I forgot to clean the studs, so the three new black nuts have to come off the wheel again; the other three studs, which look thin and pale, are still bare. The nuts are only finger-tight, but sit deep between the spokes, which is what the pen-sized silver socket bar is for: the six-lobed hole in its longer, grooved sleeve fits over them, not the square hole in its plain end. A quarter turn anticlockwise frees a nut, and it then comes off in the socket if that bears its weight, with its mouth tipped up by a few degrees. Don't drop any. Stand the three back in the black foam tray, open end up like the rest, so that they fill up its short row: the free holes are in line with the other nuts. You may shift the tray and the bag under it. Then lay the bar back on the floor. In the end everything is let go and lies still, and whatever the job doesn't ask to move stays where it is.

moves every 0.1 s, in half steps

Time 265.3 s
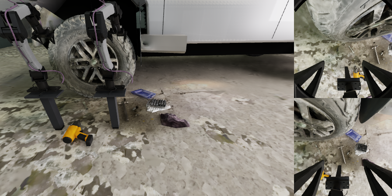C531 R445543534498590544600499507090 L307547531500589546600500501090

L508526502498516504460
L516552503497530510460
L524574505495544514476
L528572506497550516495
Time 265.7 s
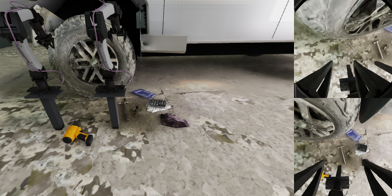C531 R445543534498590544600499507090 L309557531503592540599502488048

L527562511501552518500
L527560513503554518500
L527562511503556518500
L525564511503556518500
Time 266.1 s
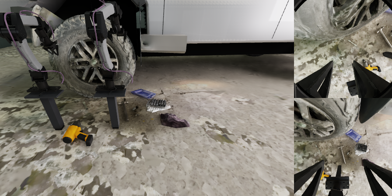C531 R445543534498590544600499507090 L313569531506593536592508463047

L525566511503556518500
L525568513503554518500
L525570515501554516500
L525574515499554516500
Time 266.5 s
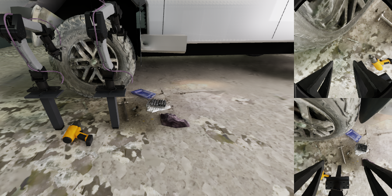C531 R445543534498590544600499507090 L317581532508594532578514440047

L525578515497554518500
L525578513497556518500
L525578511497556518500
L523576511497554516500
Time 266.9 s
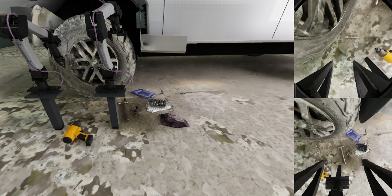C531 R445543534498590544600499507090 L322594534509596526558516420047

L525578509497554516500
L525578509497554516500
L525580509497554516500
L523580509497554516500
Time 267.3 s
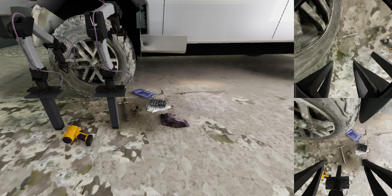C531 R445543534498590544600499507090 L326607535507598521534517408047

L523580509497554516500
L524578507495554516500
L524578507495554516500
L524580505495554516500
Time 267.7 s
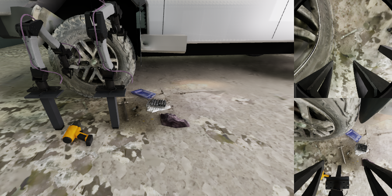C531 R445543534498590544600499507090 L330619537505599516507516402047

L522582501495554516500
L522582501493554516500
L522580501493554516500
L522580501493554516500
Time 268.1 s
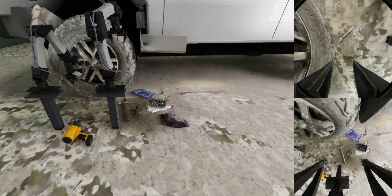C531 R445543534498590544600499507090 L334633537500599511480511403047

L522578507495554516500
L523576511495554516500
L523578515497552516500
L523580513495552514500
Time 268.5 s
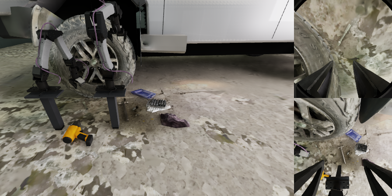C531 R445543534498590544600499507090 L338645538496599509458506409047

L514562507497540512500
L510564503497534510500
L510570501495530510500
L510572501494526508500
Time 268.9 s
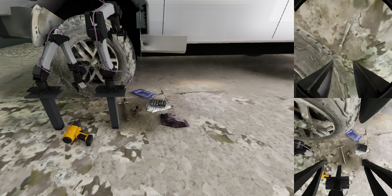C531 R445543534498590544600499507090 L341657540492599509441503420047

L506576496494520506500
L502568492494514504500
L500564494496510504500
L500546492496508502500
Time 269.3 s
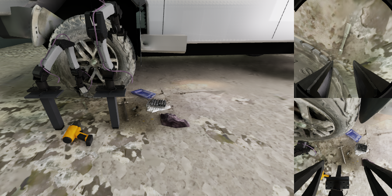C531 R445543534498590544600499507090 L341668540491599509436501423047

L499538490496506502500
L499534490494504502500
L499538488494502502500
L497536482492502502500
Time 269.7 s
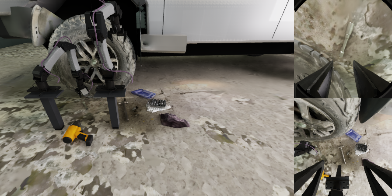C531 R445543534498590544600499507090 L342672541491599511435502424047

L497532478492502502500
L497528480492502502500
L497526482492502502500
L497526482492502502500
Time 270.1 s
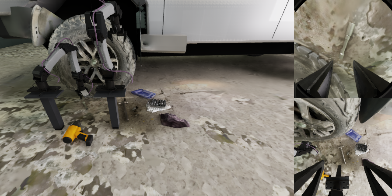C531 R445543534498590544600499507090 L342676542491599511435503424047

L497524478492502502500
L497520476492502502500
L495516476490502503500
L495512478490502503500
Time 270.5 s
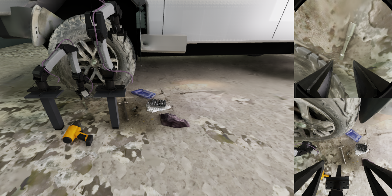C531 R445543534498590544600499507090 L342677542492599512435503424047

L495512476490502503500
L495512474490502505500
L495512474490502505500
L495510476490502503500
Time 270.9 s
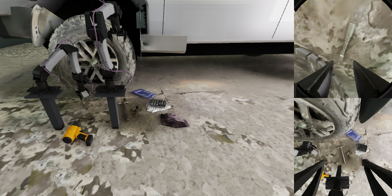C531 R445543534498590544600499507090 L342678541491599510435502424047

L495506480492502502500
L497502488494502502500
L498500492
L500500496
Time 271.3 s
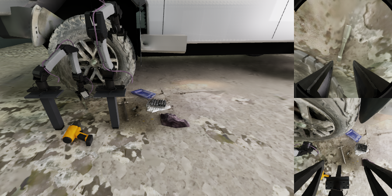C531 R445543534498590544600499507090 L342678539490599508434500425047

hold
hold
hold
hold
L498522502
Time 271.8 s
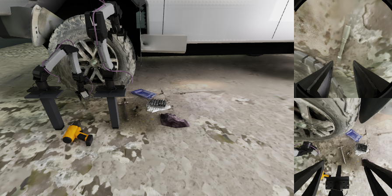C531 R445543534498590544600499507090 L342679539490599507434499425047

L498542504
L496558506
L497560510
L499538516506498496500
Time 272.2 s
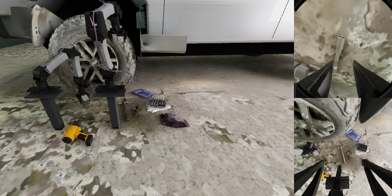C531 R445543534498590544600499507090 L341688537489599504434496425047

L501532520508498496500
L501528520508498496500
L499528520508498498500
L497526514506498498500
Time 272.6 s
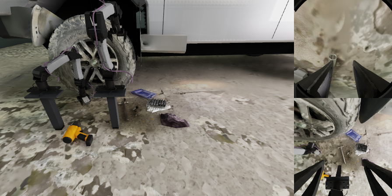C531 R445543534498590544600499507090 L341693539489599506433497426047

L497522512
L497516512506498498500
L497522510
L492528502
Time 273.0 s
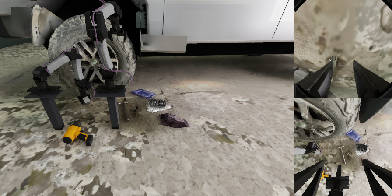C531 R445543534498590544600499507090 L342693541490599508433499426047

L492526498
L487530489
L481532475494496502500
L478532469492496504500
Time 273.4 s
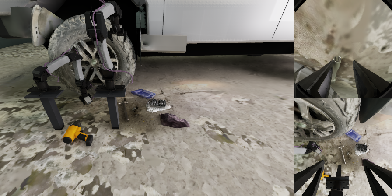C531 R445543534498590544600499507090 L344695545493599512433505426047

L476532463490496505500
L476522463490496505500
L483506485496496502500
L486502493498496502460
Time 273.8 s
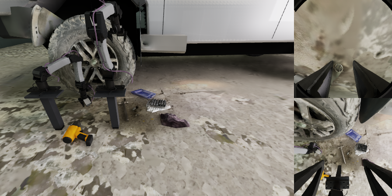C531 R445543534498590544600499507090 L343699541492599509433501426036

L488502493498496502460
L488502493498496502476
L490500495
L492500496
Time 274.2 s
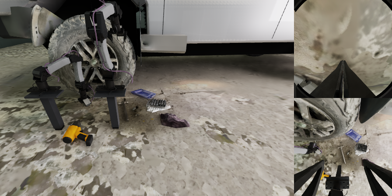C531 R445543534498590544600499507090 L342699540491599508433500426000

L492500496
L494500496
L494500498
L494500496
L494500496
L494500498
L494500500
L494500498
L494500498
L494500498
L496500500
R480522501502498500460 L496494506
R460546502504496502460 L499490512504498500500
R444564501506496502475 L501484514
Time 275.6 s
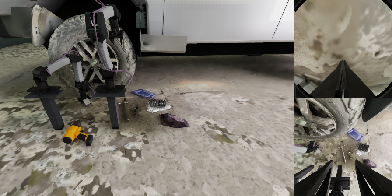C531 R441550533496591542600500510050 L342699540491599508433500426000

R460538504510500501495 L501484516
R463530512516502501500 L503476520506498498500
R461536516518504499500 L503470524506498498500
R447554511516500501500 L508464528508498498500
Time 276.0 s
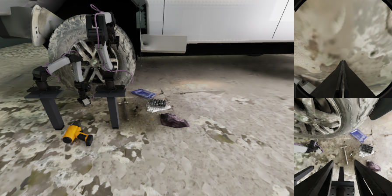C531 R435557533495590544599500512046 L341699539490599507434499425000

R462536510514502501500 L514462537510500497500
R465532516516504501500 L516456541510500495500
R459534518518504501500 L516452537510500495500
R447550513516502501500 L514450527508500498500
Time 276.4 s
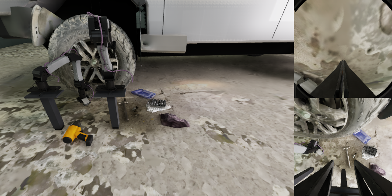C531 R426568532493588546599500515046 L340696538490599507434498425000

R463534514514504501500 L514458527506500498500
R465532518516504503500 L511456523506500498540
R461534520518504503500 L511450519506500498540
R447552515516502503500 L511442515504500498530
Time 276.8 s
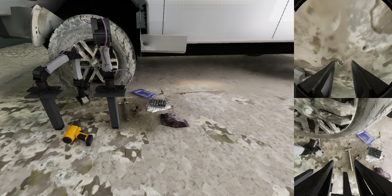C531 R419577533492587548598500517046 L340692537490599505434497425041

R459534514514504503500 L511450523506500498506
R461532518516504503500 L493446520506496496500
R457540520516504503500 L473438517508492494500
R447558515514502503500 L455428512508490494500
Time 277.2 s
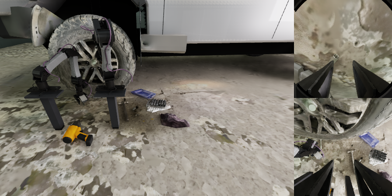C531 R411585533490585551598500520046 L335686534489599503437495423045

R461544514512504503500 L469440522510494493500
R459538520516504505500 L484454531513492485500
R453538523518504505500 L492462534515488479500
R443554519516502503500 L492462529513484473500
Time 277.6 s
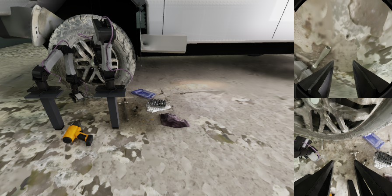C531 R405593533488584554598500521046 L329681533491600502442496419045

R457540516512504503500 L496466530513488477500
R457534520516504505500 L500468534513488477500
R453534521518504507500 L504470536515486475500
R443552515516502505500 L500468534514482471500
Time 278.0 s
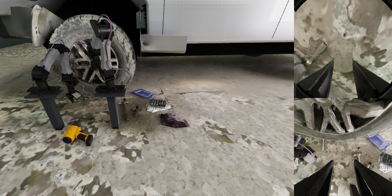C531 R396603534487582555597499523046 L324679530500600501452501412045

R459540512514502505500 L500468536515486475500
R457536516516504507500 L500470534515484475500
R451536521518504507500 L502470534515484473500
R439550517516502507500 L500468534514482471500
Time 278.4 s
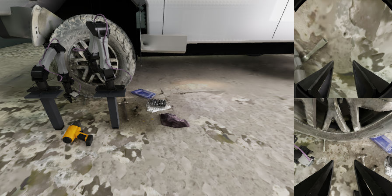C531 R389613534486581558597499525046 L321678529509600502462505408045

R457538512514502505500 L500470536515484477500
R455532516516502507500 L500470536515484477500
R449534519519502509500 L500470536515482475500
R441552513516500507500 L496468532513478473500
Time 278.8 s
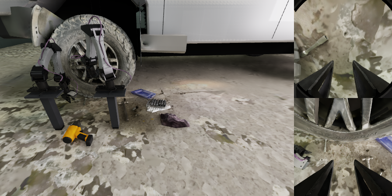C531 R383621534485579560596499527046 L319677528517599503470508405045

R451534515514502507500 L496470534513482477500
R445524521519502511500 L498470534513482477500
R437524525521502511500 L498470530513482475500
R431544520519500509500 L493468526510478471500
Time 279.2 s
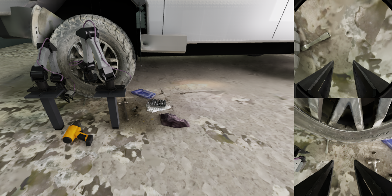C531 R375631535482576562596498529046 L315676528526596507483512402045

R451534513514502507500 L495470526511480477500
R453532513514502507500 L497470522509482477500
R449534517514502507500 L497470522509480475500
R437550513514502507500 L493468520508476471500
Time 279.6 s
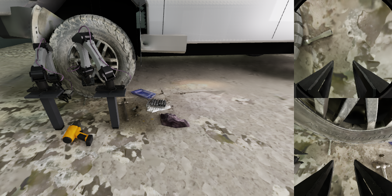C531 R367640536480574565595499531046 L312675528533594511495513401045

R454540506512502505500 L493470520509480475500
R458540506512502505500 L495472518509480475500
R456544510512502505500 L497472518507480474500
R449556511512502503500 L493472516506476472500
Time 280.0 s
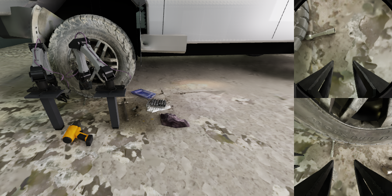C531 R359648537477571567595500532046 L309674527540590515507514401045

R448566507510500501500 L487472515506472470500
R452568507510500501500 L485472513506470468500
R460560508510502501500 L491474511506474468500
R466564508508504502500 L490476509504472466500
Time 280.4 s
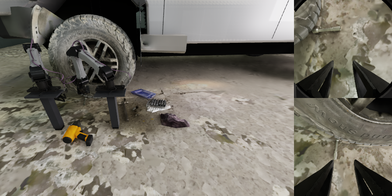C531 R350660538476569568594499534046 L304672526546586523524513404045

R468568508506504502500 L492478504504470464500
R474558507506504502500 L498480502502474466500
R480562505 L496478502504474466500
R482560505 L496476504504474466500
